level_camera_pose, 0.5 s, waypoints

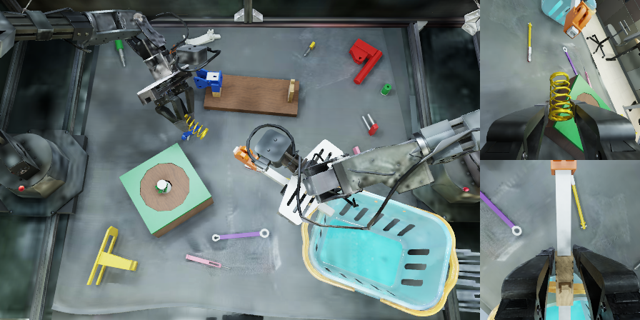R 90 720 187, -23 95 18, 57 -2 82, 18. L -122 742 331, 45 54 -71, -35 -62 -70, 24. Camera 862, -2 95 32, 100 2 0
R523680297477595518557498582018 L469685333545554429465438430024

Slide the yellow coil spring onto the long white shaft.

R520679297474595519557499582000 L477681329555545429452448430000
